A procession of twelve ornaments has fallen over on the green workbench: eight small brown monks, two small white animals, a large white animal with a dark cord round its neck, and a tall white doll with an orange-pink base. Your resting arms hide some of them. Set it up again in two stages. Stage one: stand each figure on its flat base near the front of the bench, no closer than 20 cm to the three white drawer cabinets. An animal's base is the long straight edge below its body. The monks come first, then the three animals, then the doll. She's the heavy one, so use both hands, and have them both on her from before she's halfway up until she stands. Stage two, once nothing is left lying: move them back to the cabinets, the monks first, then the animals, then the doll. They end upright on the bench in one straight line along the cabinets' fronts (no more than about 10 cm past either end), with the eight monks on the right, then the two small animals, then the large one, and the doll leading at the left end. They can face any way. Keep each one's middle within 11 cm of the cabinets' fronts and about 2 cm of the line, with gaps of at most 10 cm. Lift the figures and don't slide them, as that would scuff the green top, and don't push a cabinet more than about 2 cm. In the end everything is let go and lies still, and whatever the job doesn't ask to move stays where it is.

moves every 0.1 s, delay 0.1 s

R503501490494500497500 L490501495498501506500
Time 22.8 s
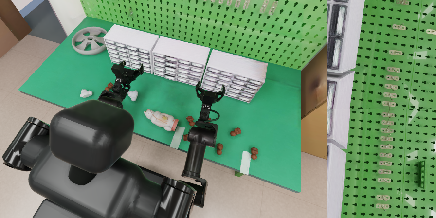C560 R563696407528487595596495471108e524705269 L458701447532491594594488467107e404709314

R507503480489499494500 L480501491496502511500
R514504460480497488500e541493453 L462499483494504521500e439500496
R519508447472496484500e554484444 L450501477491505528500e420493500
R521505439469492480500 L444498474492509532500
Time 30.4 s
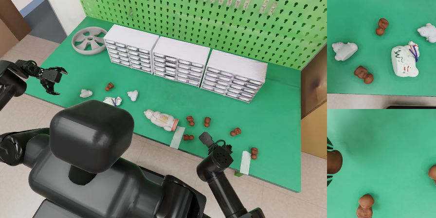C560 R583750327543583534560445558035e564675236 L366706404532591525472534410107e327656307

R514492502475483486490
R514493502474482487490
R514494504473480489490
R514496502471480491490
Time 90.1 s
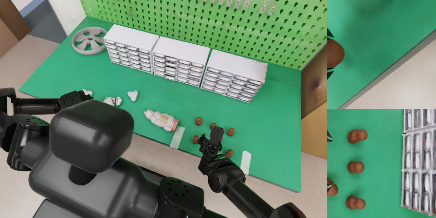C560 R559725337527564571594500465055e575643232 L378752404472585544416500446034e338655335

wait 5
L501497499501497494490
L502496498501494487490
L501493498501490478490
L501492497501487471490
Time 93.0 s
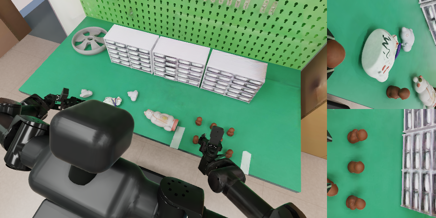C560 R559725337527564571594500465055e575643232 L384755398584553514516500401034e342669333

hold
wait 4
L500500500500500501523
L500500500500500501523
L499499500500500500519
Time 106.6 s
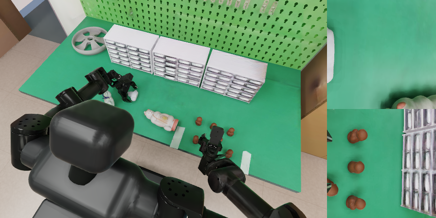C560 R559725337527564571594500465055e575643232 L453760421562577484475499403098e399679357

L500499501500500500460
L500500500500500500460
L500500500500500500460
L500500500500500500460
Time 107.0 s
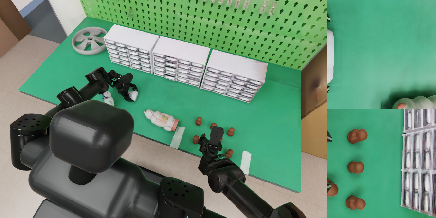C560 R559725337527564571594500465055e575643232 L453760421562577484475499403081e399679357

L500495500
L500489500
L498483500
L498481500
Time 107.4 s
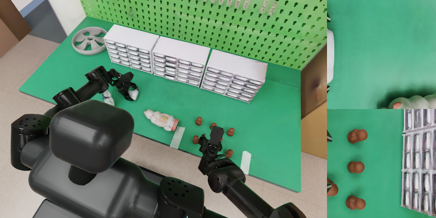C560 R559725337527564571594500465055e575643232 L453756421562577483475499403080e394680356

L499488500
L499496500
hold
hold
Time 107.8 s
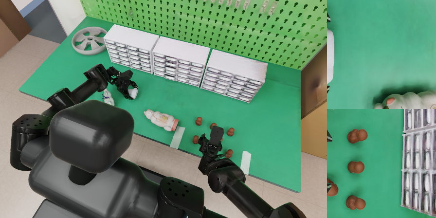C560 R559725337527564571594500465055e575643232 L453753421562577483475500403080e390681355

L498499501
L498499501
hold
hold
hold
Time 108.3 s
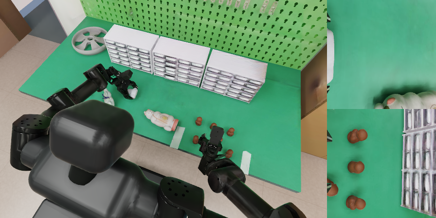C560 R559725337527564571594500465055e575643232 L453753421562577484475499403081e387681355

L494490500504502499490
L488479500507504499490
L475463501513507499490
L468451500517510498490
L459448500521512499490
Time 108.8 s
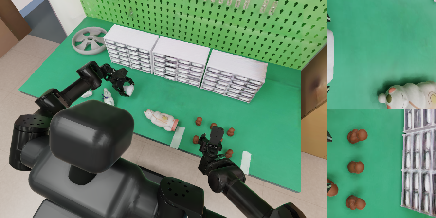C560 R559725337527564571594500465055e575643232 L445738421563577490466516408080e373678351

L457450500523513500490
L452454499524514501490
L449457500526515501490
L444464500528517503490
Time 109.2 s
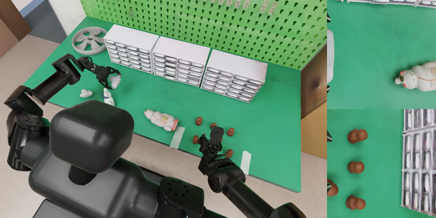C560 R559725337527564571594500465055e575643232 L426718421563578505448547429080e353667345

L441469500529517505490
L438478500529517507490
L437486500529517509490
L443496499526515509490
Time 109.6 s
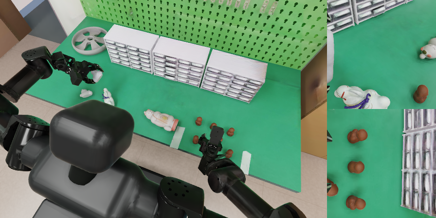C560 R559725337527564571594500465055e575643232 L402708421560576524429565472081e340653338

L448502499523514509490
L452512497521514510490
L453519496521513511490
L449532493521514514490
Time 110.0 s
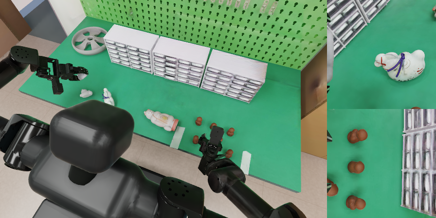C560 R559725337527564571594500465055e575643232 L383709424557571541420559510081e333637332

L445543489521514516490
L447549489520513515490
L450552490519512515490
L454556492517510515490
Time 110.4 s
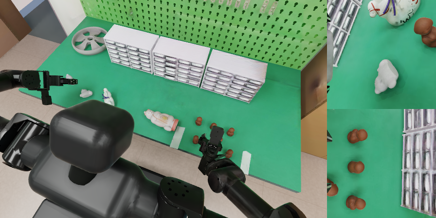C560 R559725337527564571594500465055e575643232 L361726423551567554415530543081e332632329

L457560492515509514490
L464560493513508511490
L469559494511506510490
L481546496506503506490
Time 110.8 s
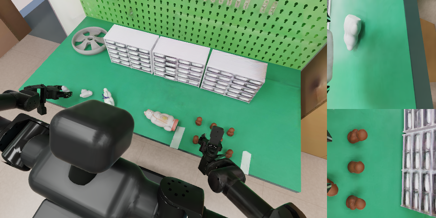C560 R559725337527564571594500465055e575643232 L346748422546563562419503558081e333649329

L491534497502500502490
L498516502
L501508501
L500503501
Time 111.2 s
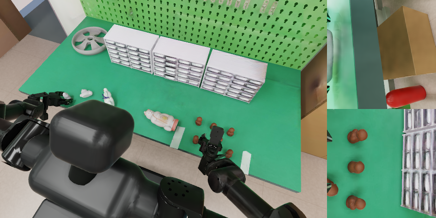C560 R559725337527564571594500465055e575643232 L344757421545563563419500558081e335661328

hold
hold
hold
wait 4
L500500500500500500521
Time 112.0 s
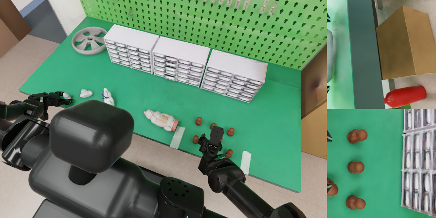C560 R559725337527564571594500465055e575643232 L344758421545563563419500558081e336662328

L500500500500500500521
L500500500500500500518
L500500500500500500506
hold
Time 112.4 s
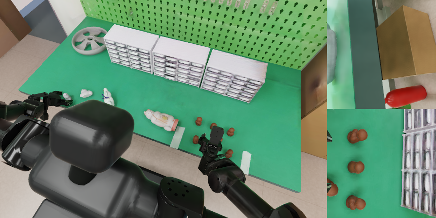C560 R559725337527564571594500465055e575643232 L344758421545563563419500558100e335661328

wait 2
L497492495
L493485491
L489476485497498501500
L491472480494496501500
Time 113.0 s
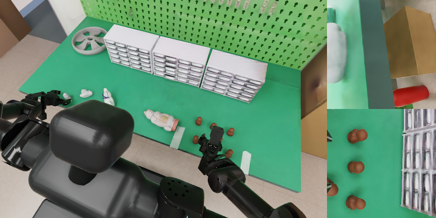C560 R559725337527564571594500465055e575643232 L342751419544563564417501556100e333653328

L507475487486489500506
L522482496478480500506
L537482506478476499500
L540481512479474499500
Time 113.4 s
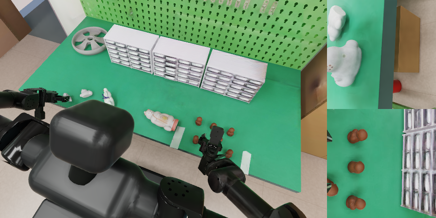C560 R559725337527564571594500465055e575643232 L347744416526580554405512528106e332638330

L541485512482474500500
L540487515485474501500
L538493512487476500500
L535494514490476500500
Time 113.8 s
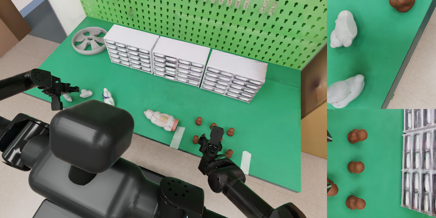C560 R559725337527564571594500465055e575643232 L360741418504593537402510485106e335646333

L532499513491475502500
L533502512491475503500
L526507510494482502500
L518510508498490500500
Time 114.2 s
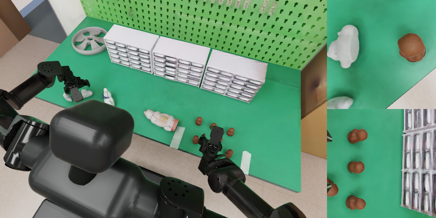C560 R559725337527564571594500465055e575643232 L371743423489596524412502452106e342664337

L506507503499496501500
L502503500
hold
hold
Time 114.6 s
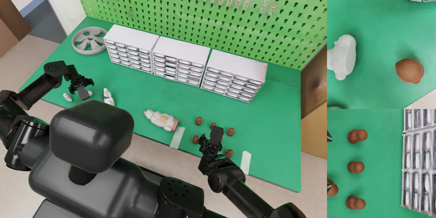C560 R559725337527564571594500465055e575643232 L372744424487596523414501449106e346668339

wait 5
L498510501499499500500
L496519503499498500500
L497528505
L496532506500499500500
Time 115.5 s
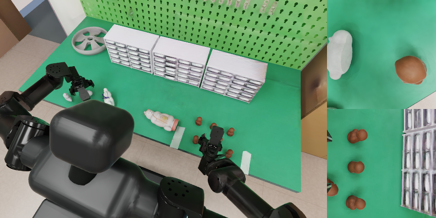C560 R559725337527564571594500465055e575643232 L371751425486597522415500448106e349670340

L498525504
L499516503
L500507503
L500503501
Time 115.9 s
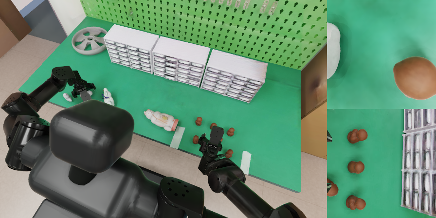C560 R559725337527564571594500465055e575643232 L370759426486597522415499447106e353673342

L501501501500500500460
L500501501500500500460
L501500500500500499460
L500500500500500499460
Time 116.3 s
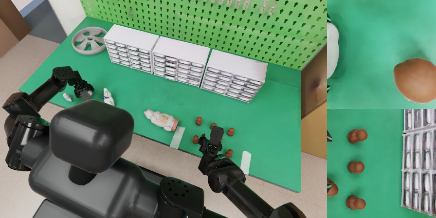C560 R559725337527564571594500465055e575643232 L370759426486597522415499447080e354674342

L500500500500500500460
L500500500500500500460
L500493500
L500486500
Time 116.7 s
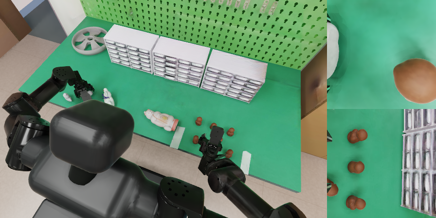C560 R559725337527564571594500465055e575643232 L370759426486597521415499448080e353673342

L499481502
L498481502
L498488501
L499495501
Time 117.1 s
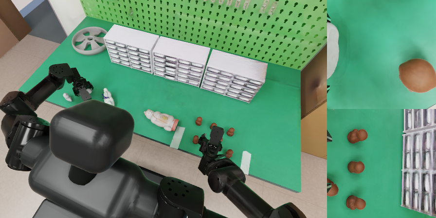C560 R559725337527564571594500465055e575643232 L370753426486597522415500448080e351671342

hold
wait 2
L502496500500492499490
L505493500499484498490
L511493498498474498490
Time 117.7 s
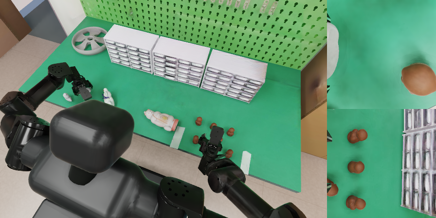C560 R559725337527564571594500465055e575643232 L370751426484597519422500437080e352673341

L515493497498466497490
L519496496499463497490
L518498496500463498490
L520503497500464500490
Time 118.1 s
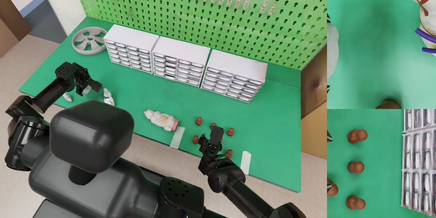C560 R559725337527564571594500465055e575643232 L375749424478597507466499406080e359679342

L519504498500463501490
L519510498501466501490
L517515499501470502490
L512519499500482501490
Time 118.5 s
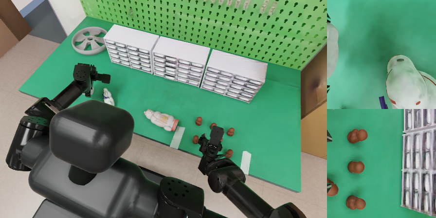C560 R559725337527564571594500465055e575643232 L380752423475597496517500401080e371686345

L508520501500493500490
L502514500
L502508499
L501503501e499496503
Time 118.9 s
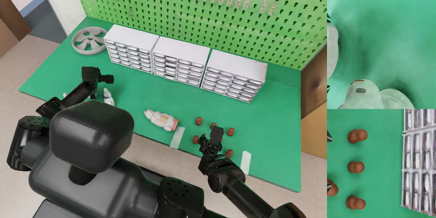C560 R559725337527564571594500465055e575643232 L382758423475597494523500403080e379687347

Le498496503
L497498502
L498499501
hold
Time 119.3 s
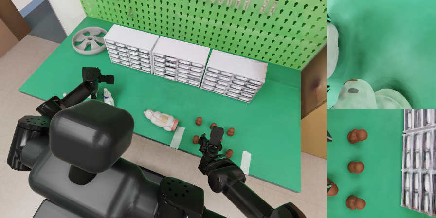C560 R559725337527564571594500465055e575643232 L382759423475597494523500403080e378686348

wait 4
L500500500500500500522
L500500500500500500522
L500500500500500500518
L500500500500500500506
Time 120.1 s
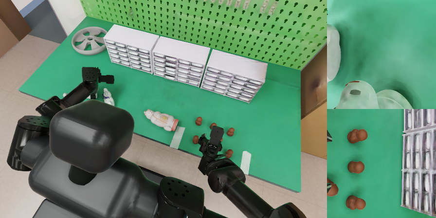C560 R559725337527564571594500465055e575643232 L382759423475597494523500403100e378686348

hold
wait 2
L502491501
L504482501
L505470502501500497500
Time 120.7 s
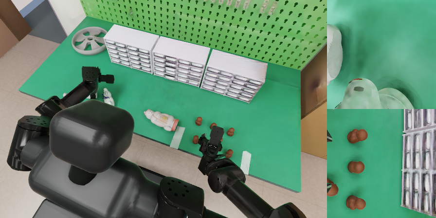C560 R559725337527564571594500465055e575643232 L383755423475597494523500403100e376685347

L505463502501500495500
L497470501505500483506
L491482499507500472506e450492477
L479491496508498468505e448493468
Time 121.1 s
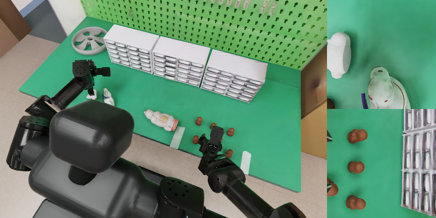C560 R559725337527564571594500465055e575643232 L384744424501600499523499403104e366683343

L478496496509499466500
L477504494508499465500
L475509493507498466500
L479514494506497469500
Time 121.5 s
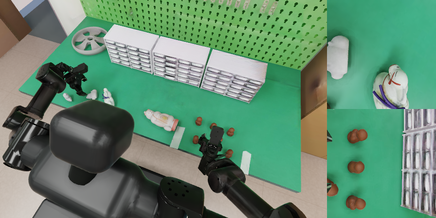C560 R559725337527564571594500465055e575643232 L378743423550586512521501402106e354683333

L484517495505497472500
L494515498503498482500
L502512501501498490500
L506505502501500495500
